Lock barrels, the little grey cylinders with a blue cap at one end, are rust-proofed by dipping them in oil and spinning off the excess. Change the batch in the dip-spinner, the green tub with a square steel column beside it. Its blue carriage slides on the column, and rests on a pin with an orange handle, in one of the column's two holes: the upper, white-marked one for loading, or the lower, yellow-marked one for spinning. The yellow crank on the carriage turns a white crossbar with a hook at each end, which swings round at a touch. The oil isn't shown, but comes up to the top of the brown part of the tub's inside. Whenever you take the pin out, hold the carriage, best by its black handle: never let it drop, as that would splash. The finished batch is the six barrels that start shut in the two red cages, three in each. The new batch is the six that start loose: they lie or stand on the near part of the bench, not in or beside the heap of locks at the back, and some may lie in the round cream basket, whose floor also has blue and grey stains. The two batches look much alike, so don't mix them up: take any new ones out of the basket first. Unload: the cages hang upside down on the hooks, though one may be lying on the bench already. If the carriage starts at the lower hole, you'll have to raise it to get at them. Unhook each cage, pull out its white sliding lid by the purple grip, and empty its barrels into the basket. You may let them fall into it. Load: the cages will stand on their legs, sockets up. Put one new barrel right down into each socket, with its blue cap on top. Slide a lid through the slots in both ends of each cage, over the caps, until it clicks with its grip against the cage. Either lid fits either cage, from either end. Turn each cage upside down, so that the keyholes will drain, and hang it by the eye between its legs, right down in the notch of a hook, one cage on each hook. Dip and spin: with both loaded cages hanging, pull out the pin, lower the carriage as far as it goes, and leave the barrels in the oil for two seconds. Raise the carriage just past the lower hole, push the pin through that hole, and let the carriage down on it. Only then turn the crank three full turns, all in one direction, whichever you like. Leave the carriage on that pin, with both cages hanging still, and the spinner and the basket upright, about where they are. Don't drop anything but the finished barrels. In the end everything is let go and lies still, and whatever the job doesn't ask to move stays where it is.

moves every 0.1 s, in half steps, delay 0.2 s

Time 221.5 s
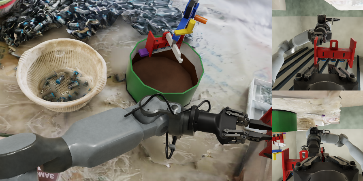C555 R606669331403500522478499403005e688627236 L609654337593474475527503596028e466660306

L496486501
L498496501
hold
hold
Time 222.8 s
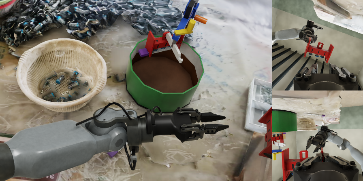C555 R606669331403500522478499403005e688627236 L581667349598486511495540592034e439643295

L316606490434440521500e420410391
L322600467437442518500e438418387
L342586450442446513500e455430392
L372570444450452507500e472446407
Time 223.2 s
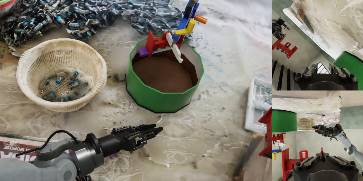C555 R606669331403500522478499403005e688627236 L542690352584517552453571553034e420625275

L409550446462464504500e482462429
L448528463477480502500e491476456
L484506483492494500500e497490482
L499500496
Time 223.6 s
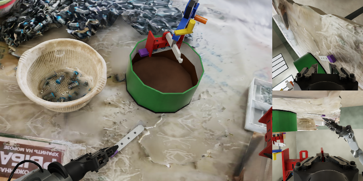C555 R606669331403500522478499403005e688627236 L517704343564541565438578512034e414615258

hold
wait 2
L501500498474484474500
L501500498448466448500
L502498501442462440500
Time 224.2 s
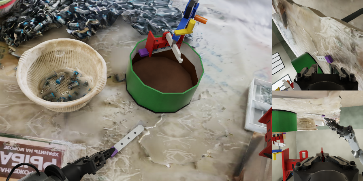C555 R606669331403500522478499403005e688627236 L516704342563542565441581504034e414614256

L502498499442462438500
L500498500444462441500
L501498498442462440500
L502496501442462438500
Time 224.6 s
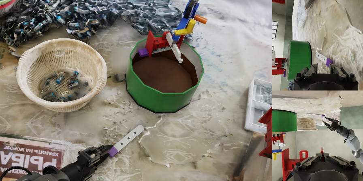C555 R606669331403500522478499403005e688627236 L516705341563543565486589456034e414614255

L502498501442462440500
L500500500442464440500
L498500499442464440500
L496502501442462440500
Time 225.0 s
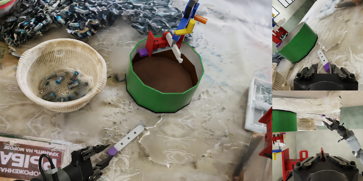C555 R606669331403500522478499403005e688627236 L517704341564542564538556426034e414614254

L498502499442462440500
L498502499467478468500
L498502501493494494500
hold
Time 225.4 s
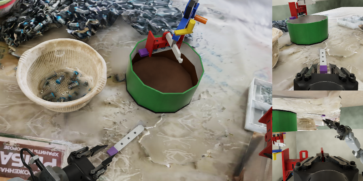C555 R606669331403500522478499403005e688627236 L517704341565541564570502428034e414614254

hold
hold
L506510502
L510520507
L512528510498502501500
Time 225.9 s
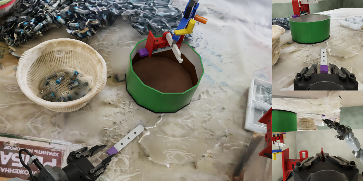C555 R606669331403500522478499403005e688627236 L517704341564541565571500430034e414614254

L507528510
L507526510
L503518505
L501512502
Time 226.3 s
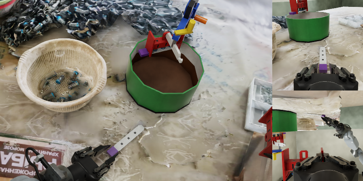C555 R606669331403500522478499403005e688627236 L520709343565542564570500429034e415617259

L499510502
L501508502498500499467
L500504500498500499467
L498502499500500500477
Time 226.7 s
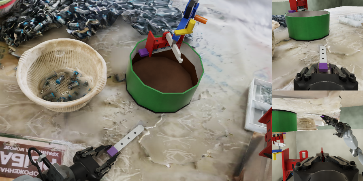C555 R606669331403500522478499403005e688627236 L520711344565542564570500429028e415619261

L498502499499500502479
L498502499499500502479
L498502499500500500479
L498490499
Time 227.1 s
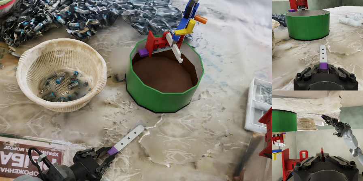C555 R606669331403500522478499403005e688627236 L521711344565542564570500429022e415619262

L498478499
L500468500
L502466501
L502468501
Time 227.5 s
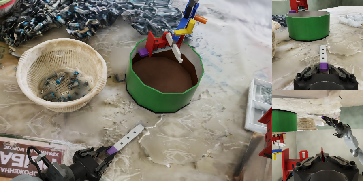C555 R606669331403500522478499403005e688627236 L520708344565542564570500429022e415617260

L501468502
L501470502
L502482501
L502492501
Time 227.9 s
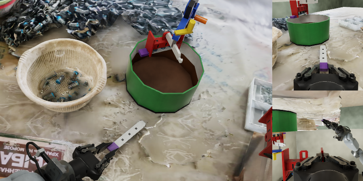C555 R606669331403500522478499403005e688627236 L520703344565542564570500429022e414615257

hold
hold
L489488503e498494485
L464460509499496498490e495478451
L437424511499494498490e496458412
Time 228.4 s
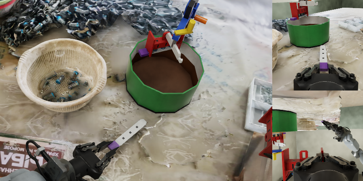C555 R606669331403500522478499403005e688627236 L520701344565542564570500429022e414614254

L417392506501494496490e503444378
L410368494504494495490e516436359
L417364477e532436355
L436368468504500499490e540444370
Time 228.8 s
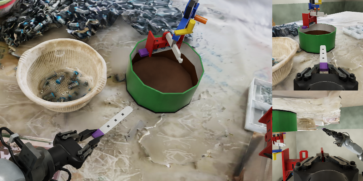C555 R606669331403500522478499403005e688627236 L507684344564541565572497431022e414606236

L455392467e541456397
L476434475e530474438
L493474490e513490475
L501494498
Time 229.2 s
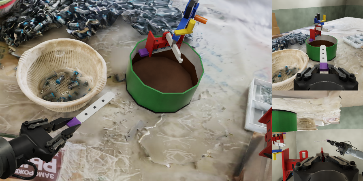C555 R606669331403500522478499403005e688627236 L494662338564540566573497432022e421595213

hold
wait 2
R497502503e502496501
R495502511500504494496e505486505
R487504523499506487496e510470509
